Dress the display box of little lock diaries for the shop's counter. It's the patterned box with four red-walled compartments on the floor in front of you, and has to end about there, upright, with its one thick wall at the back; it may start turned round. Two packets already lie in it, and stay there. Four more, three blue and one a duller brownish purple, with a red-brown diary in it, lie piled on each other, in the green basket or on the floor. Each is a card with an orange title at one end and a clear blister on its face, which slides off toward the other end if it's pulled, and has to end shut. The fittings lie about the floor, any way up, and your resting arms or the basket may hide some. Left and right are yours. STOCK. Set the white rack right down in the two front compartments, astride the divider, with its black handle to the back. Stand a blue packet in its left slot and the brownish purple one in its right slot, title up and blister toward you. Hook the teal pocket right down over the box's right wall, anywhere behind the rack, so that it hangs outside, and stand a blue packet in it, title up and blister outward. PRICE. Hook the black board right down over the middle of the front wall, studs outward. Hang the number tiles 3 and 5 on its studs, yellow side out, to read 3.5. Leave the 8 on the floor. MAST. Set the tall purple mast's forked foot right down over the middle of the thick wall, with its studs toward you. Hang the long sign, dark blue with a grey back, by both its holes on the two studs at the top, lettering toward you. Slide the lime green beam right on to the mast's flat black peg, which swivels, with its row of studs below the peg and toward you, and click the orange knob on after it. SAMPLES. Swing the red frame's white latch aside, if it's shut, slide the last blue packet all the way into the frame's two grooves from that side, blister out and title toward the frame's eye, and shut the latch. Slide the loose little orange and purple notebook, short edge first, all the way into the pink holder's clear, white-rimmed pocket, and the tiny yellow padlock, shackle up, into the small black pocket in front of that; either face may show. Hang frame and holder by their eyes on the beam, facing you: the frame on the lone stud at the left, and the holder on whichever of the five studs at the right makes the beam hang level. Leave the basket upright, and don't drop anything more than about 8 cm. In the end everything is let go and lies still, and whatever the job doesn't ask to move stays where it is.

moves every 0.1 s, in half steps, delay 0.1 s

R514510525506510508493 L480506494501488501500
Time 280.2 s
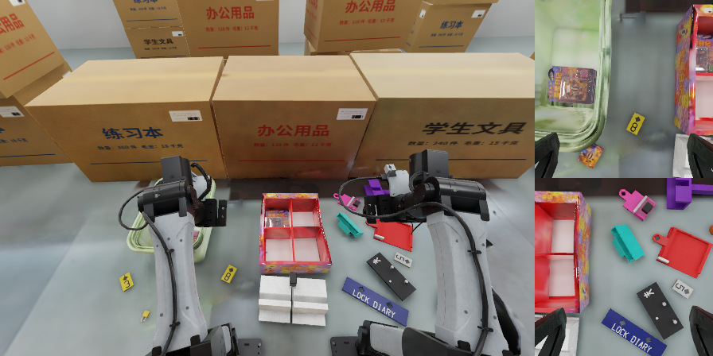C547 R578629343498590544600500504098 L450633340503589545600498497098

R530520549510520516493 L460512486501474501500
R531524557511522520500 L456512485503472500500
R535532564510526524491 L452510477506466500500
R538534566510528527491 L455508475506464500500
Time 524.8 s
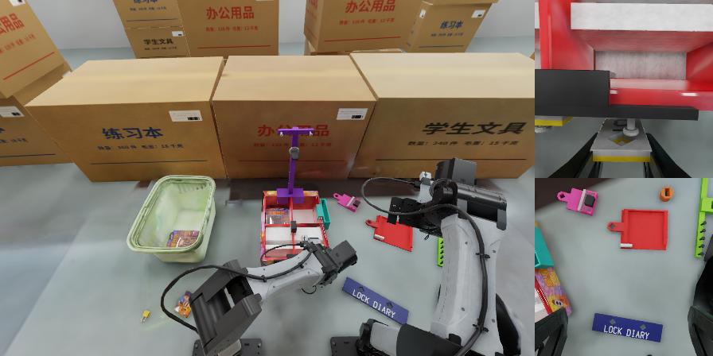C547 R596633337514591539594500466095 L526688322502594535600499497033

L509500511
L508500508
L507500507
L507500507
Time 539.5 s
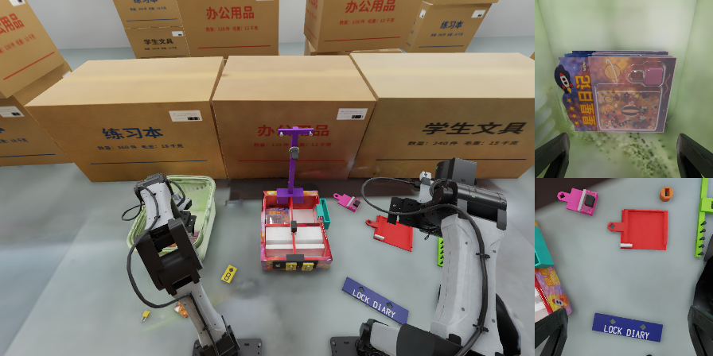C547 R596632337514591539594500466096 L415681352504600497600495492082

L501540504510500501500
L500528508511500503500
L496512513513500504500
L497506508511500506500
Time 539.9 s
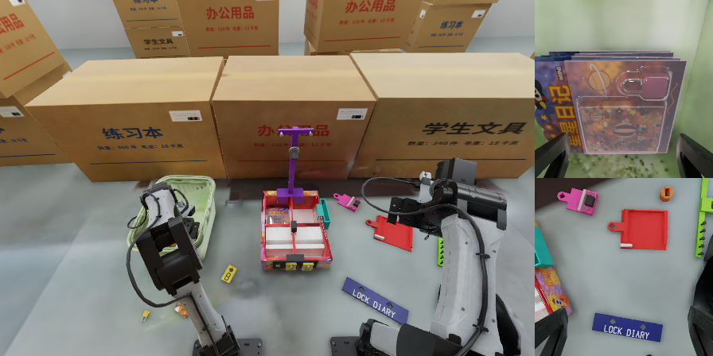C547 R596632337514591539594500466096 L416691351507600496599493491082

L497502506510500504500
L499500504507500504500
L497494506507500504500
L497496506507500504500
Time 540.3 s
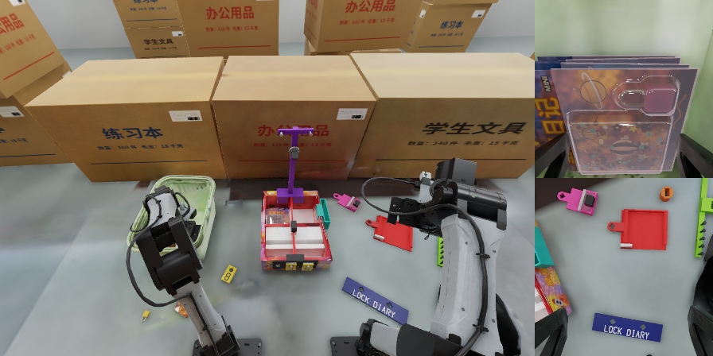C547 R596632337514591539594500466096 L416694351506600497599493491082

L499500501506500503500
L500498500
L500496500
L500496500
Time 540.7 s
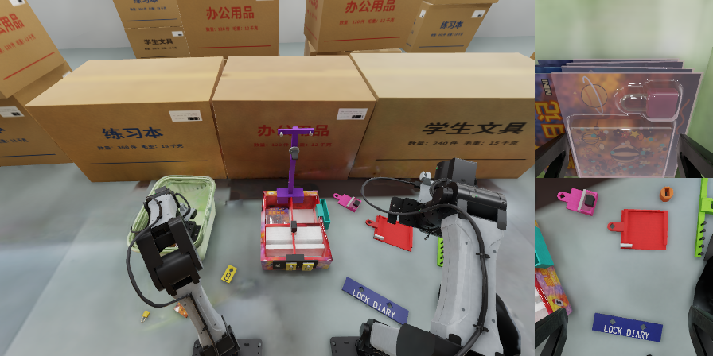C547 R596632337514591539594500466096 L416695351506600498599494491082

L500496500
L500496500
L500494500
L500494500
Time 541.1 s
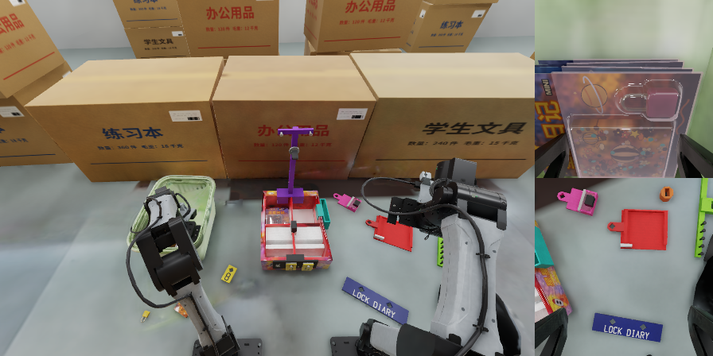C547 R596632337514591539594500466096 L416695351505600499599494491082

L500496500
L500496500
L500496500
L500496500
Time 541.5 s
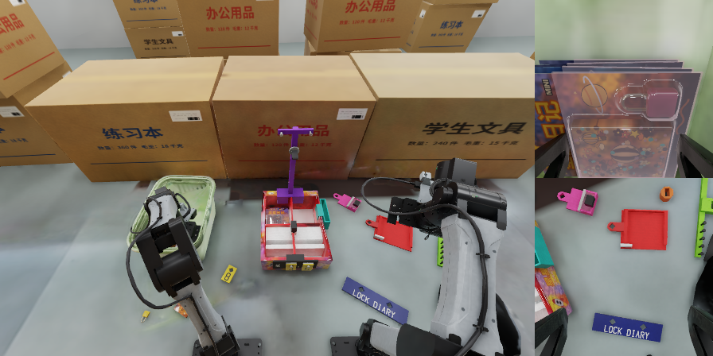C547 R596632337514591539594500466096 L416695351505600499599495491082

hold
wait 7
R469498497499490507491 L504496493496500499473
R438500497497482514491 L508496486494500497473
R412498494494476523495 L511498480492500494486
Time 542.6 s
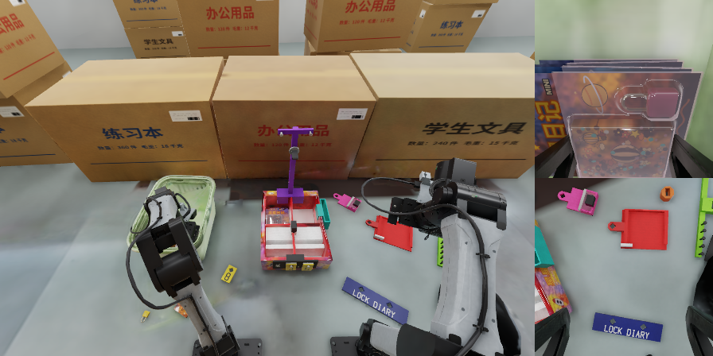C547 R593632337512592539595501469088 L417695351505600499599495491069

R428500493494482520500 L510498482492500494487
R426500486493484524486 L508476486493500496488
R419506485489480525486 L506454489494500497488
R414506485489478528493 L504442493
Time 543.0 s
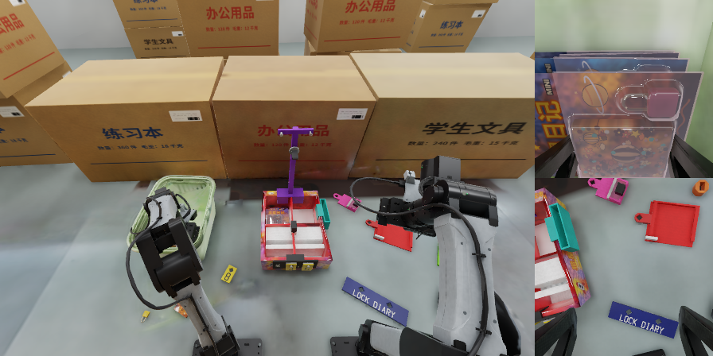C547 R582632337499593537598509480074 L418694349508600495599492491068

R408504482486476531487 L501426507503500503490
R405506479484474533487 L503420514504500504490
R418504480486476528493 L504432516
R415504478489474531488 L503430517507500504490
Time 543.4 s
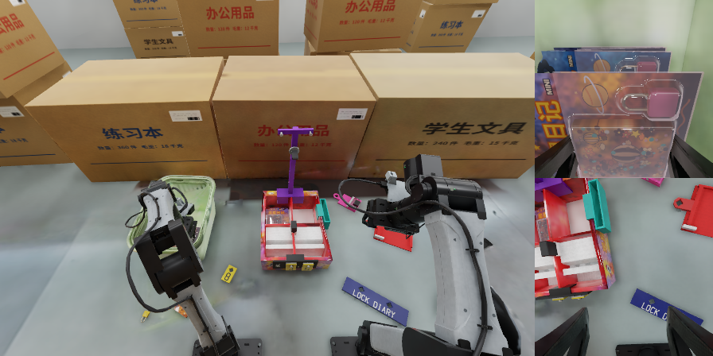C547 R569633336483594531598520493062 L416683351506600499599494491068

R409502475489472534488 L506428514510500507490
R424502477493474530494 L509440511508500506490
R418504475490470533500 L506426520516500510490
R412506472490466535500 L503416525521498513490
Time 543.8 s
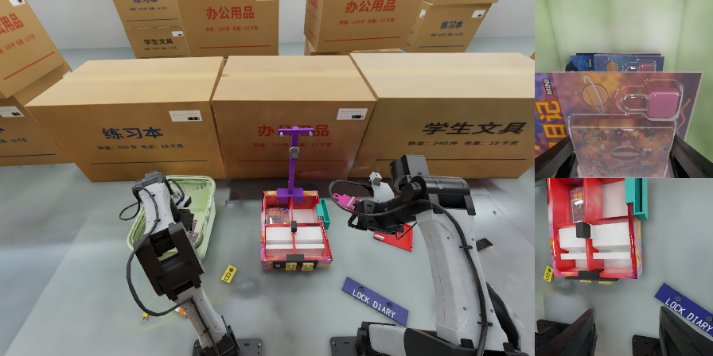C547 R558633335468591526594533504050 L416674352503600503600497491068

R428508473489470528500 L503434523517498511490
R424506472489468531500 L503426520521498513490
R418504472489464534500 L504422518524498516490
R405504468486458540500 L507408521531500514490
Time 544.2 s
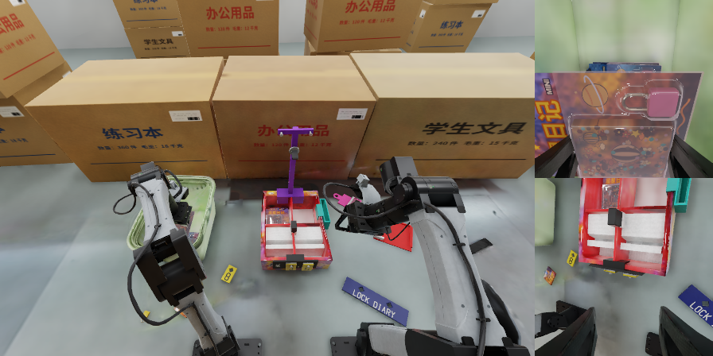C547 R547633332453586518588545517050 L416665354498599513600503491068

R402500468486456542500 L514396525538502515490
R407498469487456541500 L530404510540516511490
R408498468487456541500 L547420493537530508490
R419496470489460537500 L565448477528540506490
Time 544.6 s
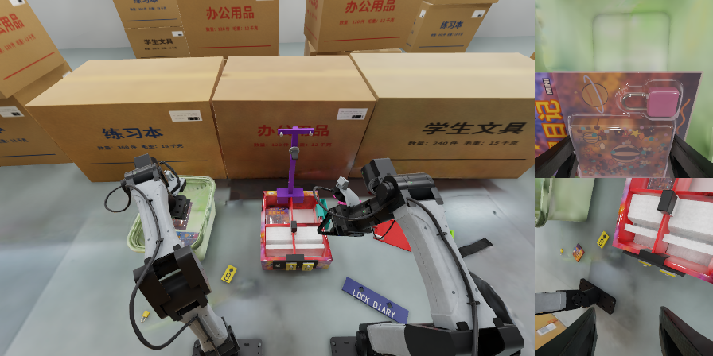C547 R533634330437577502574560532050 L420650353493595530599511488068

R431496476490466533500 L573470474523544506490
R446494480493474527500 L561484487518538504490
R460496483494480523500 L564490490517538506490
R472498486494486517500 L565492489518538507490
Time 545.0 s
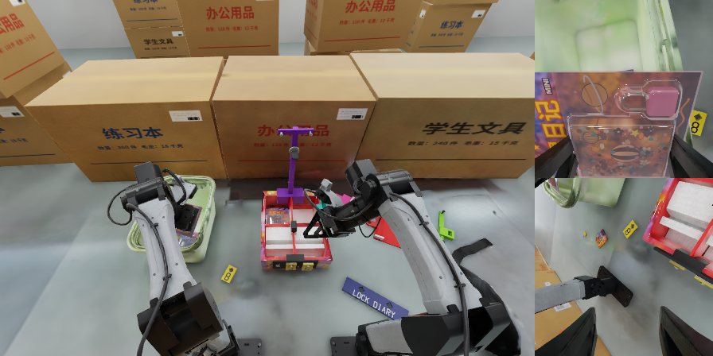C547 R525633328429570491562568539050 L430646346498593538595514472068

R479500487494488514500 L566494484516536507490
R483502489494490511500 L569492482518538507490
R486502489494492508500 L571494483518538507490
R486502489494494508500 L569500484516536507490
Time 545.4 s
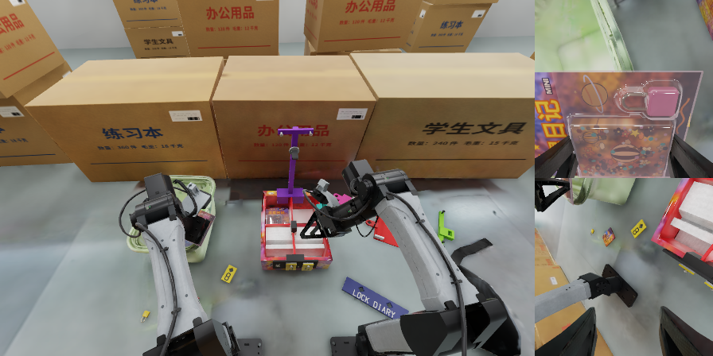C547 R524633327427568489559570541050 L442646340503590543588518457068

R489502489493494507500 L572502484516538507490
R490502490493496507500 L574502486516540507490
R490502490493496507500 L565504489514536506490
R490502490493496507500 L568502489514538506490
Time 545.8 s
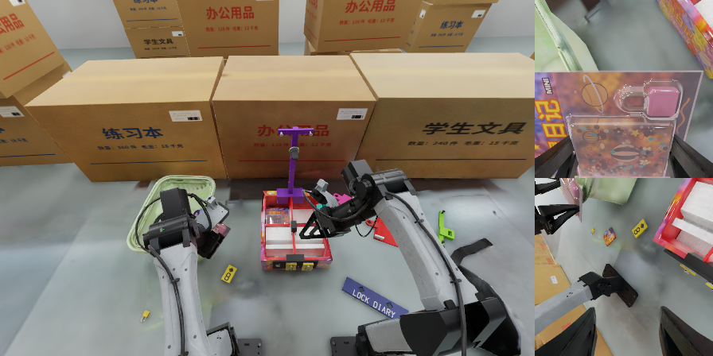C547 R523633327427567488558570541050 L455647334509588546578523442068

R493502490494496506500 L572504487514540506490
R496502493 L561504493513534504490
R497500494 L564504490514536506490
L569504490516538504490
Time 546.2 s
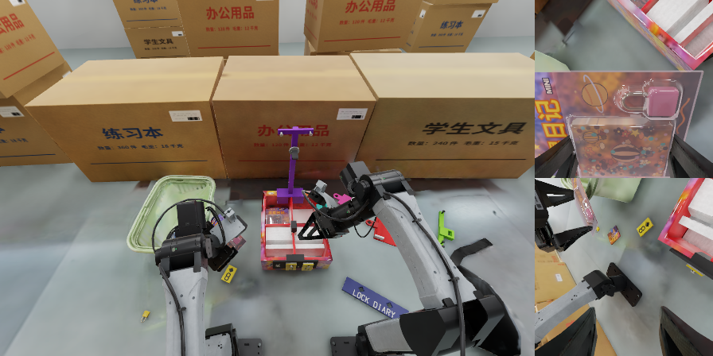C547 R522634327426565486555572541050 L465649329515586548566527430068

L555504496513532504490
L555500496514534503490
L562502497516538504490
L579506491516546504490
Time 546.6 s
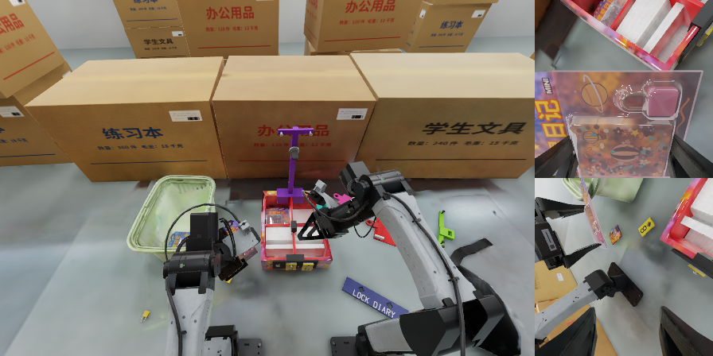C547 R522633326425565485555573541050 L476650325523585548550532420068

L583504490518550504490
L579500494520546503490
L578500498521544501490
L581500498521544501490
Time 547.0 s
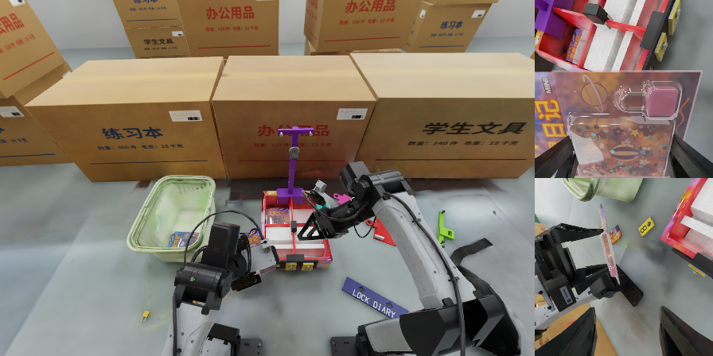C547 R522633326425565485555573541050 L490652320536582544525537411068

L582498500524544501490
L583498498523542500490
L576498500521536499490
L564496504517526497490
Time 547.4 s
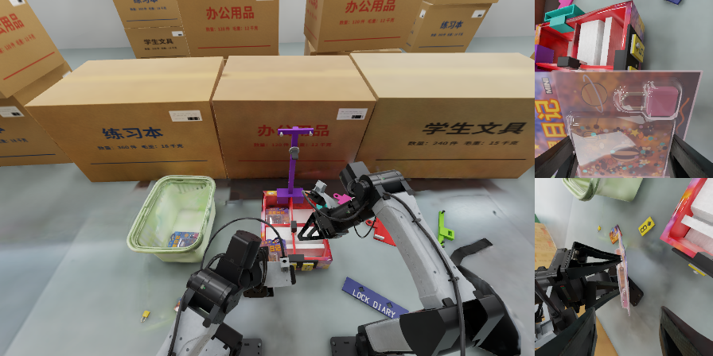C547 R522633326425565485555573541050 L504654315547580538501543410068

L555492510517520497490
L550492513516514496490
L548494514514512494490
L542496514513508496490
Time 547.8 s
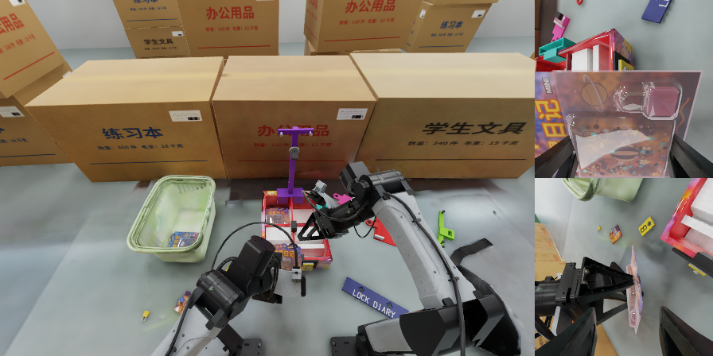C547 R522633326425565485555573541050 L511655312552577536490547412068

L537492517510506496490
L534490517510504496490
L531492517508502494490
L534492514508504494490
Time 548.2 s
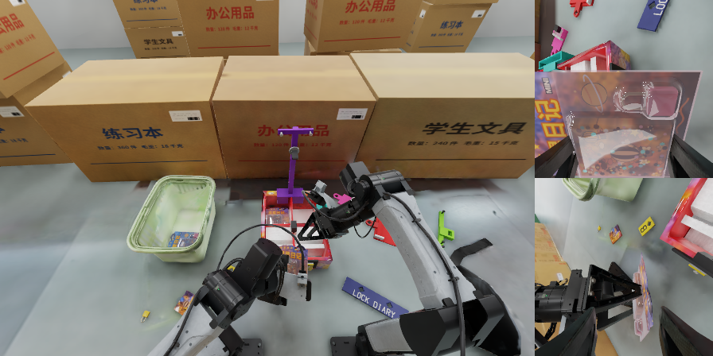C547 R522633326425565485555573541050 L515655312554576535486549414068

L533494513508502494490
L528492514507500496490
L523492517507498496490
L517490520507496496490
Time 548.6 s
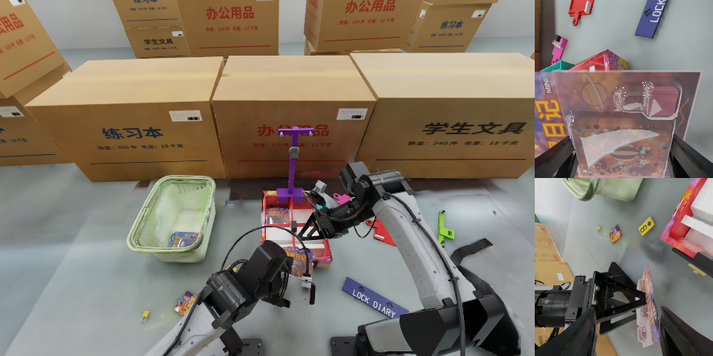C547 R522633326425565485555573541050 L517655311555576534483550415068

L516492518504496496490
L514492517504496496490
L514492517504496496490
L511492514504498496490
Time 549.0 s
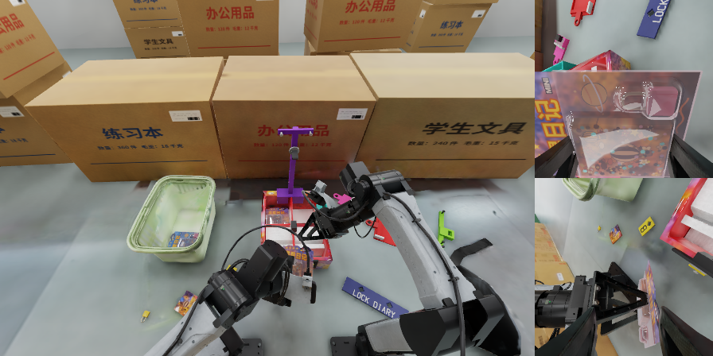C547 R522633326425565485555573541050 L518655312556575535484551416068

L510492510
L506494506
L501498501
hold
